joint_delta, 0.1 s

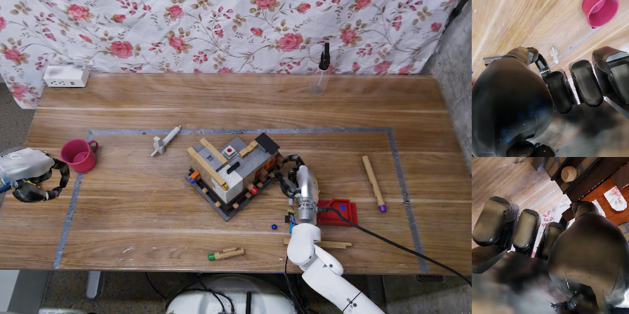R joints -49 -37 -41 -100 11 -19 -44, 622 -131 90, 68 67 -30, -70 72 0, 12, tips 4 -160 235, 4 -181 237, 9 -150 145, 31 -152 139, 49 -153 126. L joints 76 59 -39 -107 9 -28 -56, 447 398 273, -2 -26 -97, 100 -6 0, 0, tips -25 169 216, -27 176 217, -17 159 128, 3 163 122, 21 171 111. Camera 109 -12 1041, 49 1 -87, 2 -100 0

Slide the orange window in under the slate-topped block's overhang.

R497499499494498498501488t500500500i500500500m500500500 Lt500500500i500500500
